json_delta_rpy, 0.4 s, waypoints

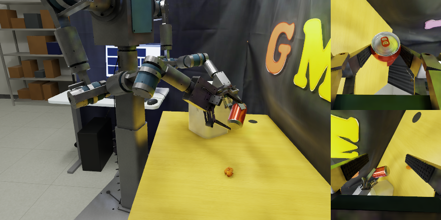R 556 -248 329, 63 55 -55, -27 -51 -82, 92. L 564 -45 271, 60 -58 -55, 24 -53 81, 64. Base. Camera 591 -1023 620, -34 88 -34, 93 36 0

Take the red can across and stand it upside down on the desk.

{"right": {"position": {"x": -13.9, "y": 28.2, "z": 22.1}, "rotation": {"roll": 15.0, "pitch": 4.3, "yaw": -2.6}}, "left": {"position": {"x": 5.2, "y": -21.2, "z": 34.6}, "rotation": {"roll": -14.2, "pitch": 5.4, "yaw": 4.7}, "grip": 0.24}, "base": {"forward": -0.2, "left": -0.2, "turn_left": 0.0}}
